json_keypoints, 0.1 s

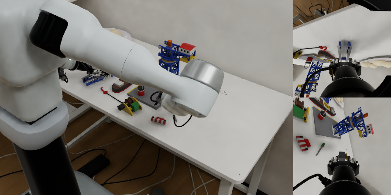R 538 -313 91, 82 17 -55, 57 -21 79, 43. L 501 172 35, 79 -23 -57, 28 96 0, 49. Camera -436 -816 919, 62 49 -61, 62 -79 0
{"right": {"points": [439.4, -333.2, 156.9, 519.8, -306.6, 66.2, 555.9, -320.1, 116.4]}, "left": {"points": [406.0, 199.9, 102.9, 510.7, 205.0, 35.0, 491.2, 138.8, 35.0]}}

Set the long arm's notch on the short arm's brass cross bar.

{"right": {"points": [442.1, -341.1, 135.9, 537.0, -313.5, 67.0, 547.4, -325.2, 79.6]}, "left": {"points": [405.9, 199.9, 102.7, 504.4, 183.9, 34.9, 497.4, 160.2, 34.9]}}
